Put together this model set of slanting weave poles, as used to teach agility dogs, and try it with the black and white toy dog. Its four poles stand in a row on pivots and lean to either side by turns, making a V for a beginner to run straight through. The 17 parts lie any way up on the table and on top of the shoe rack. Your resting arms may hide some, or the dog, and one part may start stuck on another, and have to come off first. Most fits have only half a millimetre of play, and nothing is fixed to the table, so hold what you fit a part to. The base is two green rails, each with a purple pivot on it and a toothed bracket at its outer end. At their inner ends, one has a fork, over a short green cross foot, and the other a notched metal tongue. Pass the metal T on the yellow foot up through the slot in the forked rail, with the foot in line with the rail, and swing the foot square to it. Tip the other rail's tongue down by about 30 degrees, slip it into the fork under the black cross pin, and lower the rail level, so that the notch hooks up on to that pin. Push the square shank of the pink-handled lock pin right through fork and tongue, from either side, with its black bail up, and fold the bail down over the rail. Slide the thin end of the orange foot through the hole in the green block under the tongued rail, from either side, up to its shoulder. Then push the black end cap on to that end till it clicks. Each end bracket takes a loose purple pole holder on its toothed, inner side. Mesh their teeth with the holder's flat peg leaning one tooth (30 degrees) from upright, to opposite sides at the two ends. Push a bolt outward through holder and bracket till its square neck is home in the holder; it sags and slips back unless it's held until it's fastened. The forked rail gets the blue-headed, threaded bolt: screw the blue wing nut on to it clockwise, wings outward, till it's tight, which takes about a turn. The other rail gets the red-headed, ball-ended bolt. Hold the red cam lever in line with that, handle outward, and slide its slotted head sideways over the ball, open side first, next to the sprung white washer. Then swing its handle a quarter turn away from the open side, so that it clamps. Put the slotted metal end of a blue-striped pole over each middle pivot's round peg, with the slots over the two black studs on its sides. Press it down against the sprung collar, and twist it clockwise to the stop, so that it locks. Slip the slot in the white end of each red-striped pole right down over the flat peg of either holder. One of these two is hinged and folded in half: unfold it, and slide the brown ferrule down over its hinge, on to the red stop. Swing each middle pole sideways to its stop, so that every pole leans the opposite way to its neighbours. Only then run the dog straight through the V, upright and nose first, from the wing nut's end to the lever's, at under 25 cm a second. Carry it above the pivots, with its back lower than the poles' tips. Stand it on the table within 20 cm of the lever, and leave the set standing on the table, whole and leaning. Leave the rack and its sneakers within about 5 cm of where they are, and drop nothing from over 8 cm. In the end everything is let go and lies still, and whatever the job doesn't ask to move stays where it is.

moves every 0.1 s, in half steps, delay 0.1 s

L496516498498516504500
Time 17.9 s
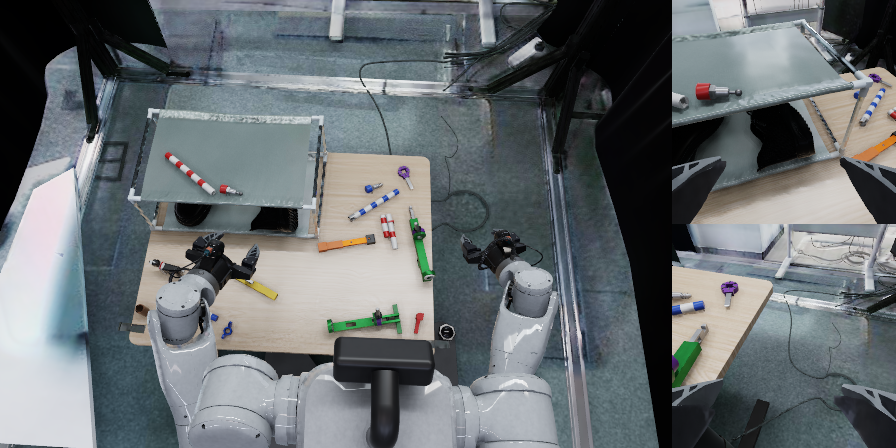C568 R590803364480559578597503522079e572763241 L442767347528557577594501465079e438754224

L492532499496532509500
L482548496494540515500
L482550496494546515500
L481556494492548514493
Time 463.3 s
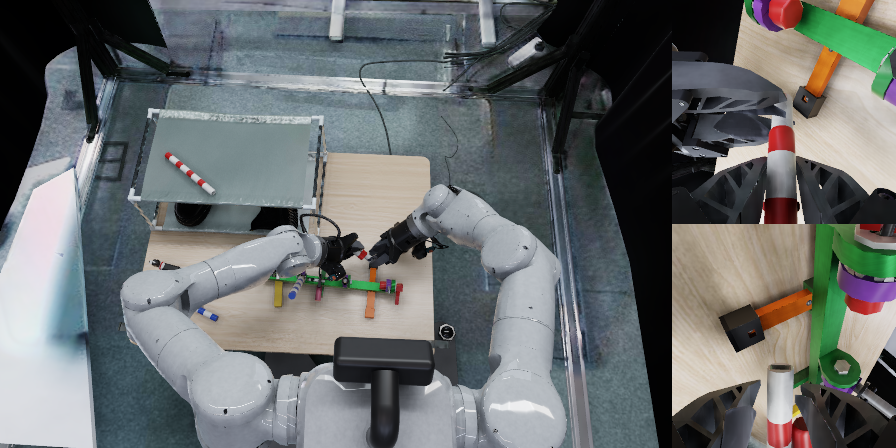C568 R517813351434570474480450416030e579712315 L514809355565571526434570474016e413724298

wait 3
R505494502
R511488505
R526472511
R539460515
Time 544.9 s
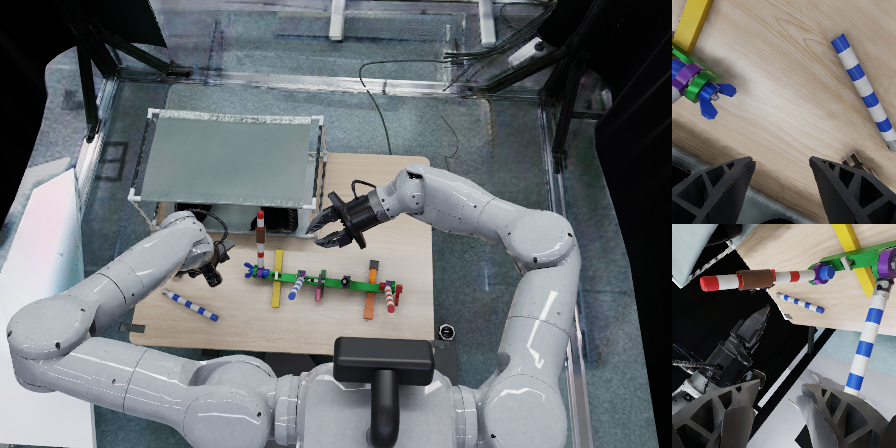C568 R482765346414543473550562439030e585698315 L419797340497599510415503448037e392687274

L450532474495470498500
L459526478496478498500
L459526478496476498500
L450530474495470496500
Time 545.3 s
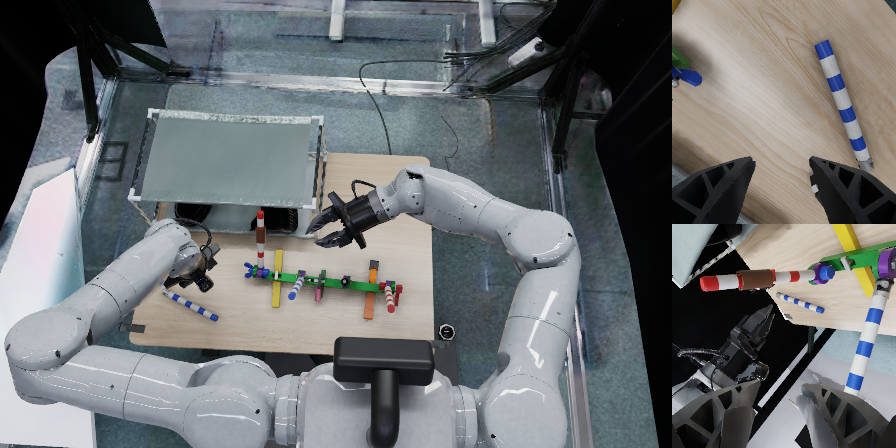C568 R482765346414543473550562439030e585698315 L411802336497600507425503434037e390689271

L457526479495476498500
L460524481496478498500
L462524481496476498500
L459526478496476498500
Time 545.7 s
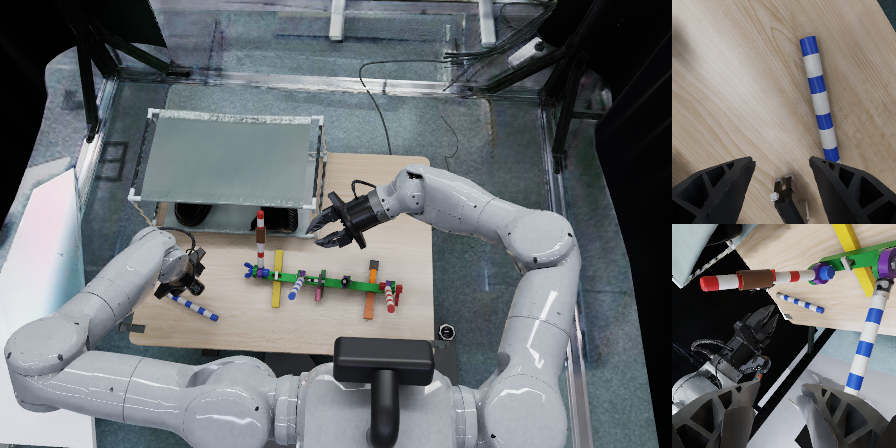C568 R482765346414543473550562439030e585698315 L403807331498600504438502421037e390691269

L474514489498486499500
L479512489498488499500
L481512489496488498500
L479514489496488498500
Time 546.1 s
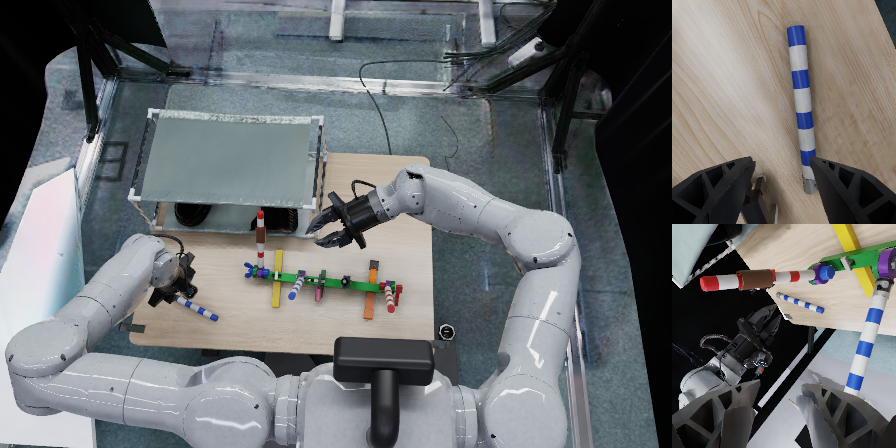C568 R482765346414543473550562439030e585698315 L399810328499600502446501416037e390692268

L481510494498490499500e499508497
L485508494498492499500e498508495
L488506497500494500500
L490504498500494500500
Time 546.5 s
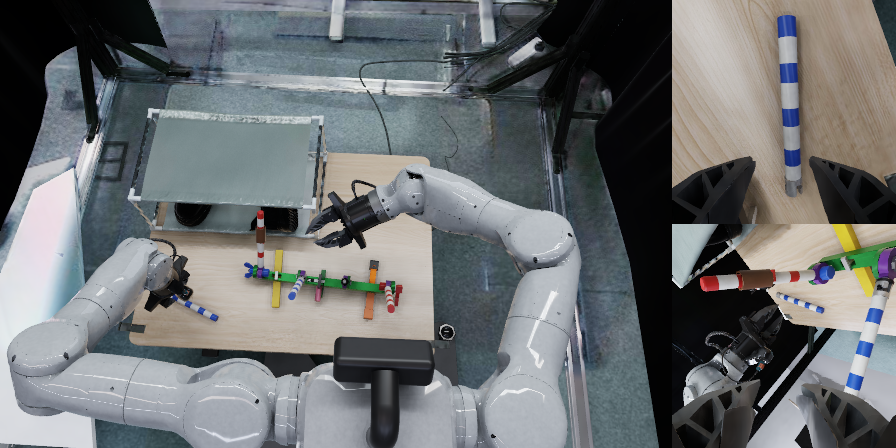C568 R482765346414543473550562439030e585698315 L396812327499600501451500413037e390693268

L490504498
L490504498500494500500
L491504496498494499500
L495502498
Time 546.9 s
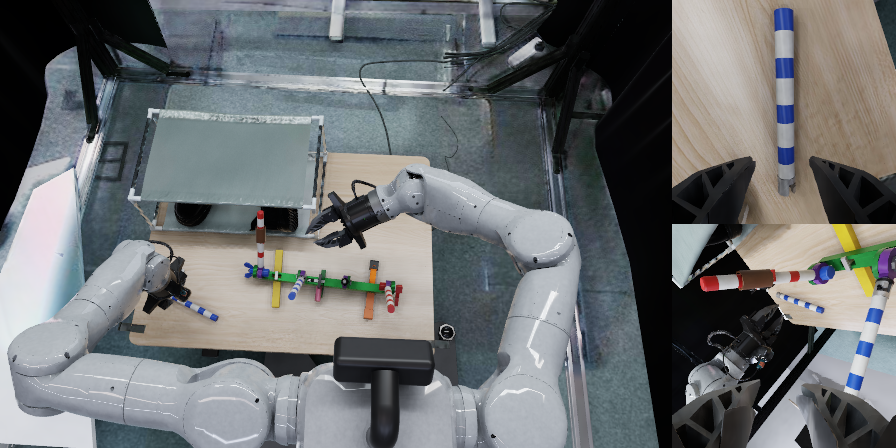C568 R482765346414543473550562439030e585698315 L394813326500600500454500411037e390693268

hold
hold
hold
L500522500
L500540500
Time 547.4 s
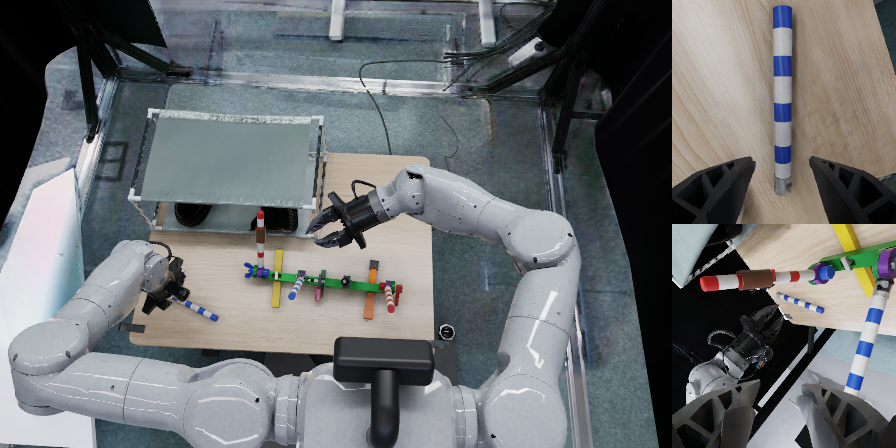C568 R482765346414543473550562439030e585698315 L394815327501600501455501411037e390693270

L497542492
L495534491499500502500
L495528496
L497522497
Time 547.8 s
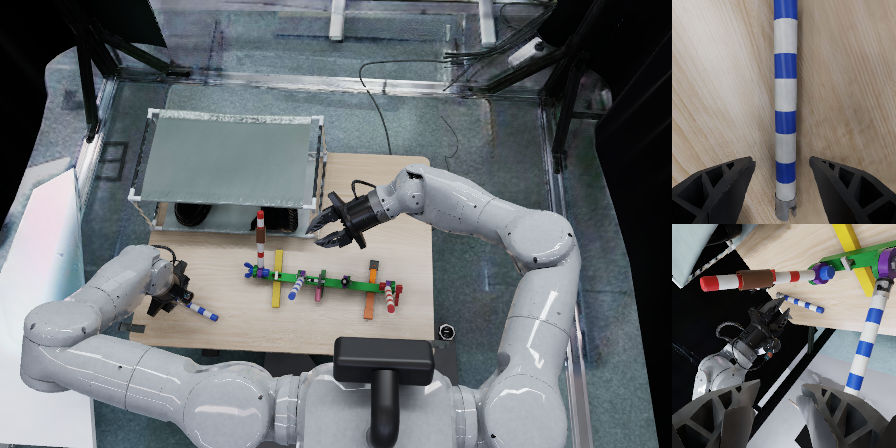C568 R482765346414543473550562439030e585698315 L394822326500600501455501411037e392693277

L498516499
L499512502
L498512504
L499512502
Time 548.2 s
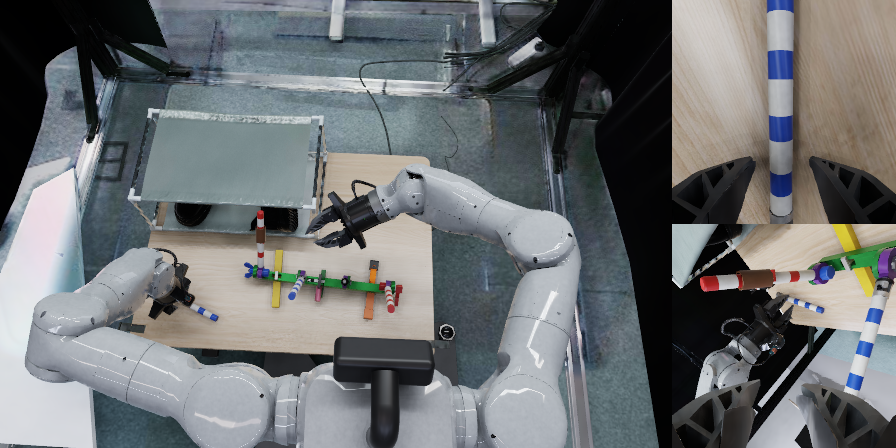C568 R482765346414543473550562439030e585698315 L394825326500600500455500411037e393694280

L499510502
L499510502
L498506504
hold
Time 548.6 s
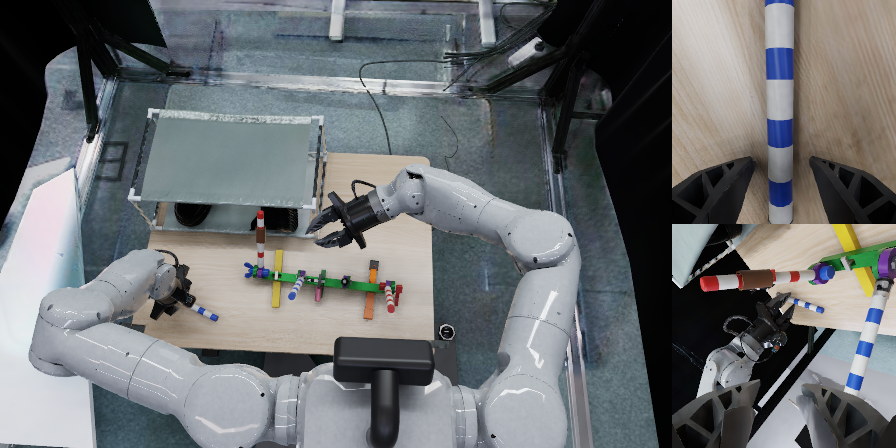C568 R482765346414543473550562439030e585698315 L394827325500600500455500411037e394694282

L500500504
L500498504
L500498504
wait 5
L499500502502500501469
L500500500500500500469
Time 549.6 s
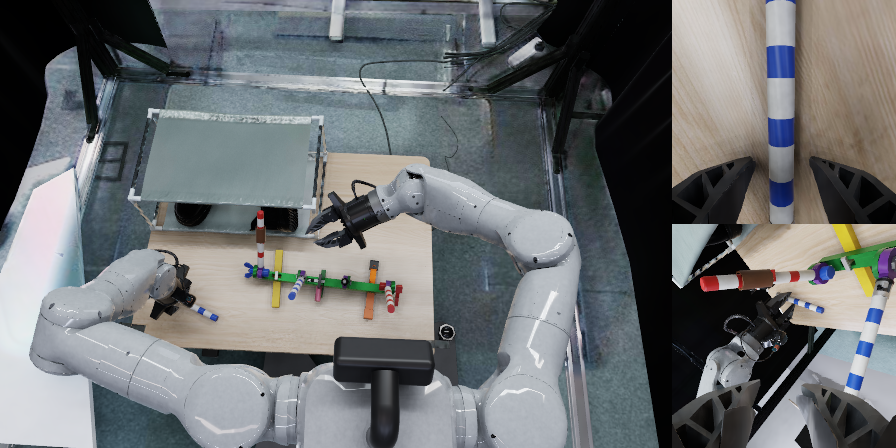C568 R482765346414543473550562439030e585698315 L394827326499600501455501411025e394695282

L503500499500500500482
L503500499500500500492
L503500499500500500492
L503500499500500500492
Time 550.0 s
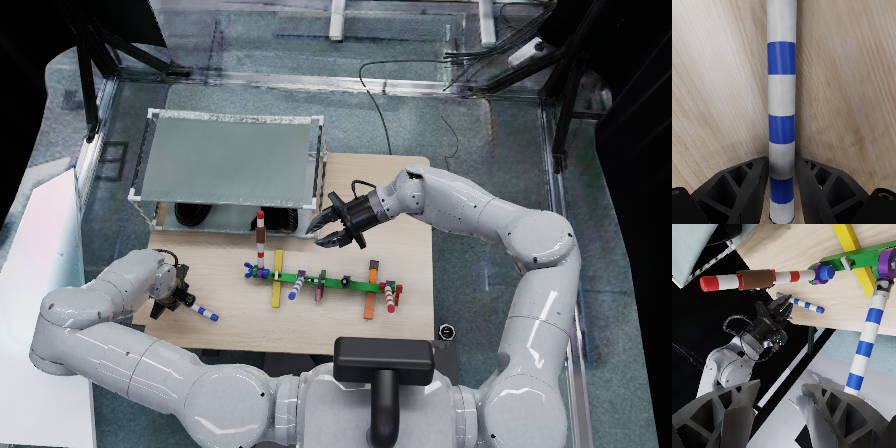C568 R482765346414543473550562439030e585698315 L394827326499600501455501411016e394694282

hold
hold
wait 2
R527506499492510503500 L500482500
R554510497484522506500 L498464499
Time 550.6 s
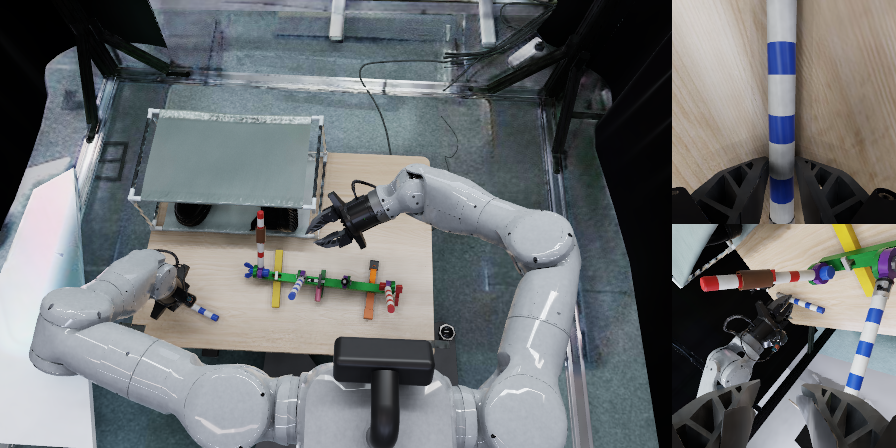C568 R483764346413542475548561437030e588698314 L394826326499600501455500411016e393694280

R578518497478532506500 L504450502
R585518491473534506500 L509446504
R591520492473536508500e588522438 L530434511500500496490
R594520491473536508500e585524430 L546426516499500493490
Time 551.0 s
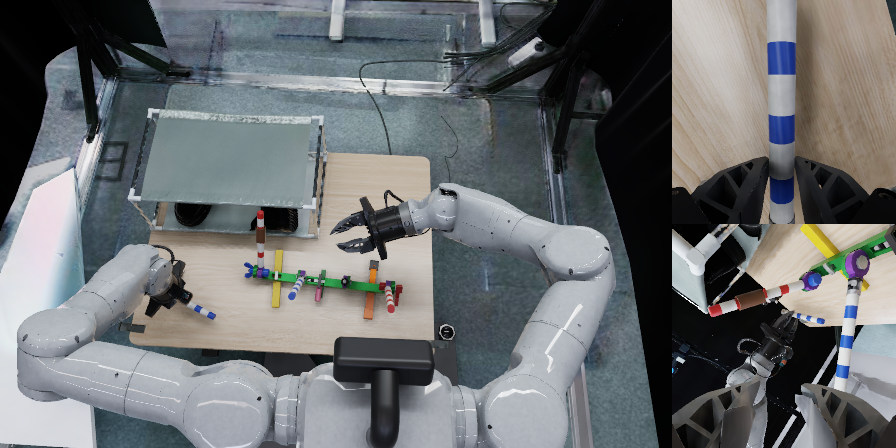C568 R499768346407535490528551419030e602700305 L395815325499600499455498410016e390693271

R600518491470540509500 L566414524499502488490
R604520491470542509500 L573408528499502488490
R600522491473540508500 L579404530499502487490
R591522492473536506500 L578404527499502488490
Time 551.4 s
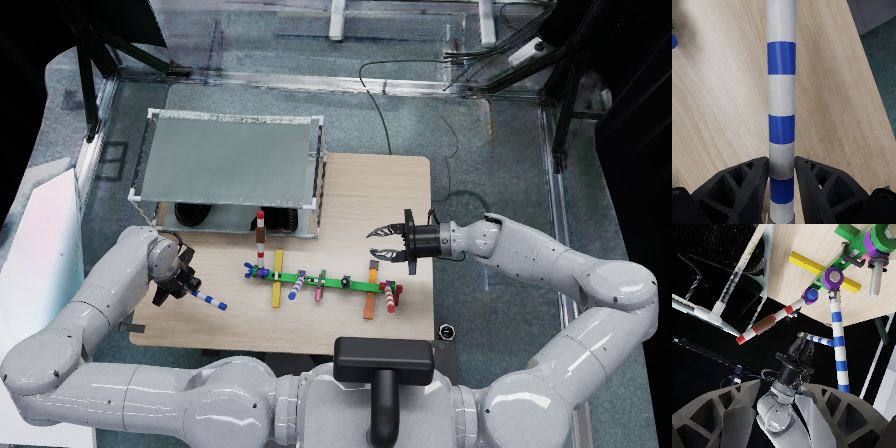C568 R520771345405529511500534406030e617702291 L409798328507600495455499411016e389693264

R584518493475534507500 L579408528499502488490
R582518492475532507500e539506432 L582412527499502488490
R580518491476532505505e534504432 L590426528498502490490
R579516493478532506505 L597436527496502489490
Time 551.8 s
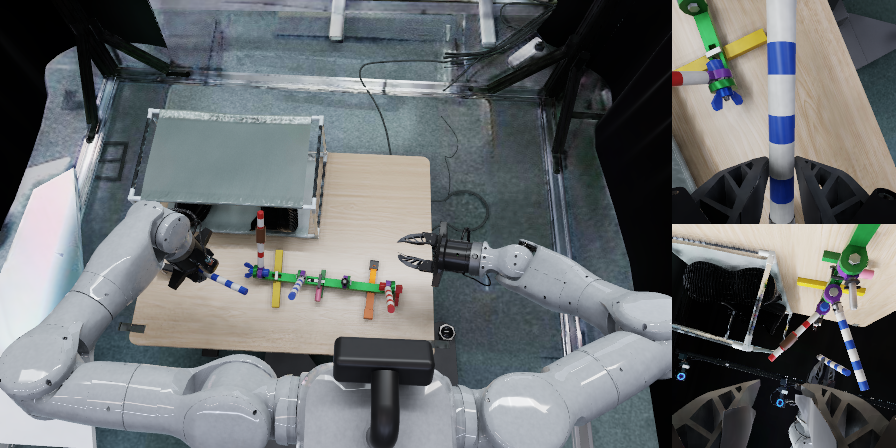C568 R536774344408528528476517404032e625702278 L426780333515599493455500411016e390691268

R573514493480530506500 L604458526496502489490e517478562
R571518492480528506500 L607474529496502489490e522486569
R558514493482524505500 L618492525494504489490
R549514493486520503500 L614500528495502491490
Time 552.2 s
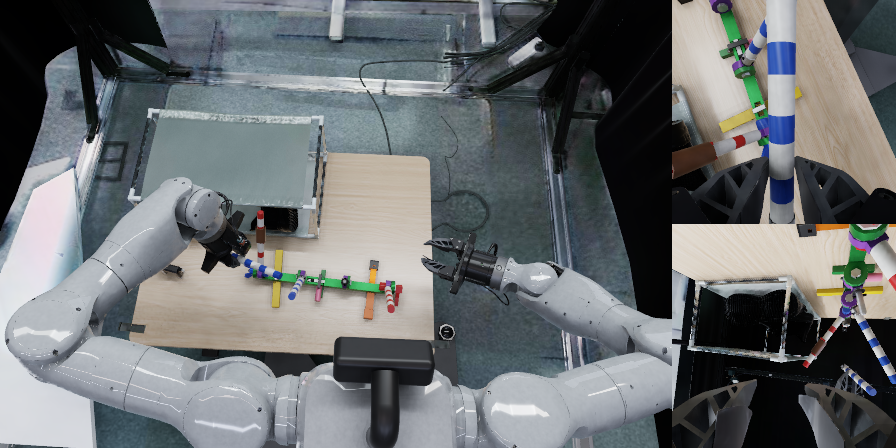C568 R550777344414529542457503410035e628701269 L448774338523597489454501411016e395685281

R525508493493510501500 L611504526493502491490
R509504495 L611502526493502491490
L612502529495500491490e549514574
L614504528495502491490e551526568
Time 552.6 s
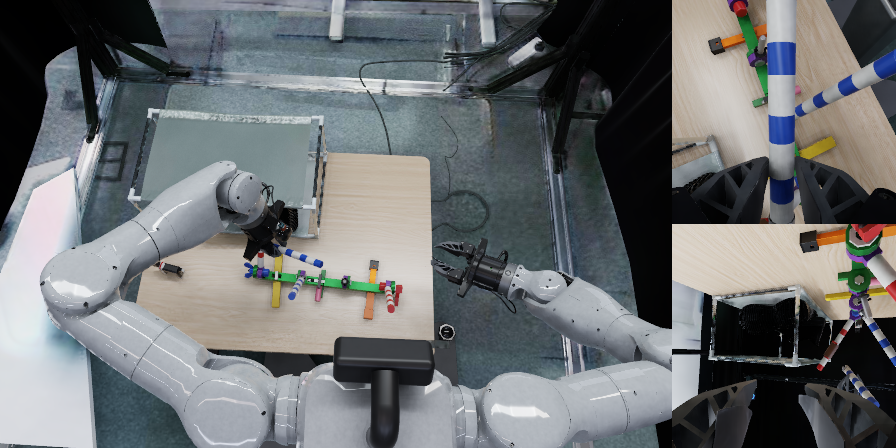C568 R554778343416530545453500412035e629701266 L471774344529594485454500411016e405683298

L617510527494502489490
L616518529495500487490
L604530526496500489490
L596536525495500491490
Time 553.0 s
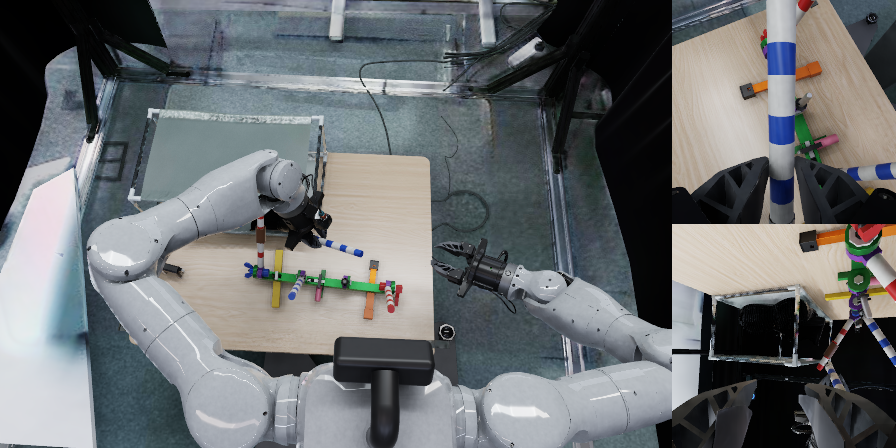C568 R554778343416530545453500412035e629701266 L494777349537591481453501412016e417688310

L589542521495500491490e562552542
L583546521495500491490e559558535
L575550518495500491490
L573548517495500491490
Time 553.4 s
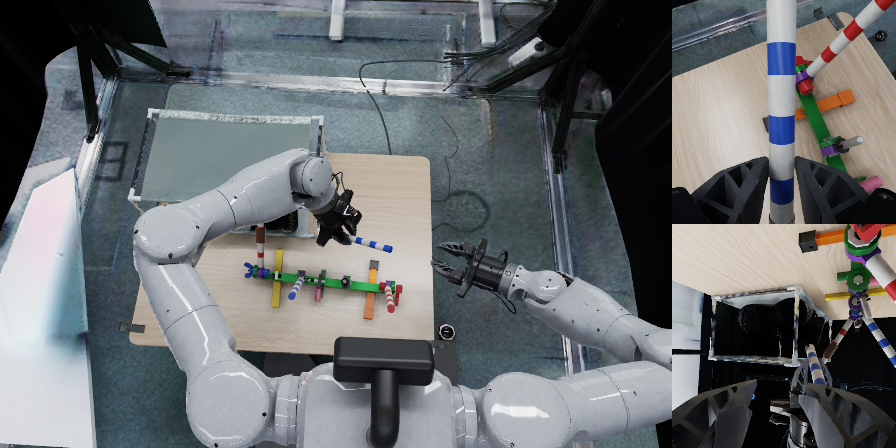C568 R554778343416530545453500412035e629701266 L511785353542588478453501412016e429697318

L569548517495500491490
L567546516497500492490
L555540515496498494490
L547532512496498494490
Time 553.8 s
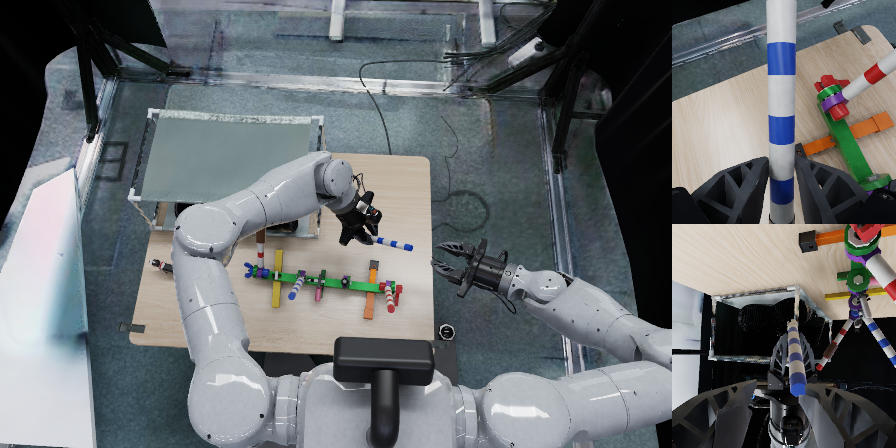C568 R554778343416530545453500412035e629701266 L524794356546585476453501412016e441704322

L525518509
L508506501
hold
hold
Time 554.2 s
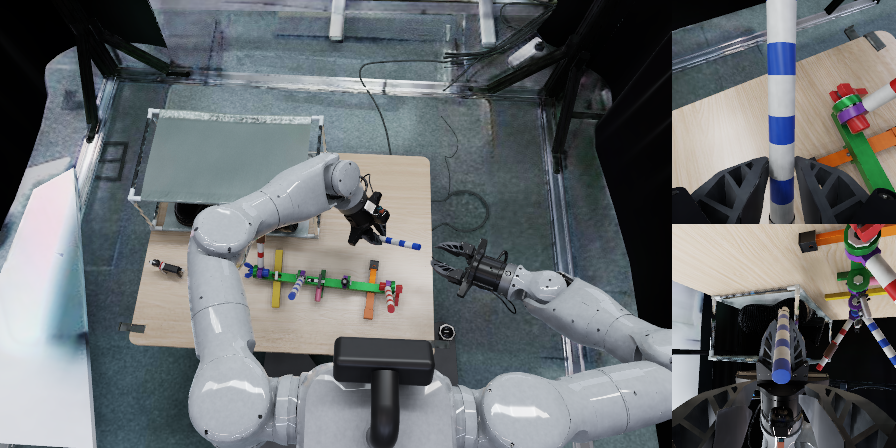C568 R554778343416530545453500412035e629701267 L527796357548584475453501412016e445707323

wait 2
R486504507
R473510517
R466510518
R471510516
R478506515
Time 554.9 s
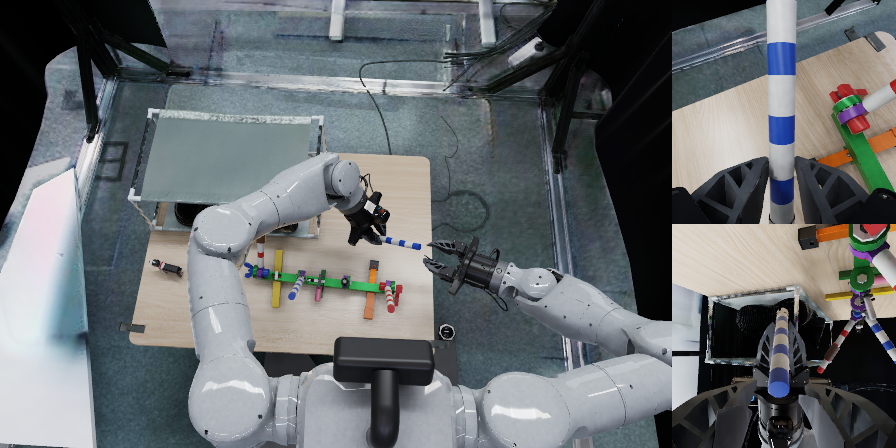C568 R548780345416530545453500412035e628702270 L527796357548584475453501412016e445707322

R483506514
R486504511
R487504510
R490502509
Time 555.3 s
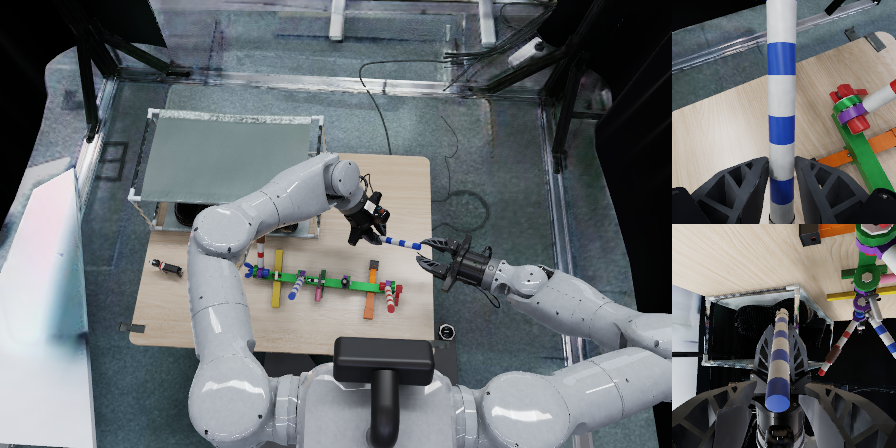C568 R545781347416530545453500412035e627703273 L527796357548584475453501412016e445707322

R490502509
R489502510
R490502509
R495500507
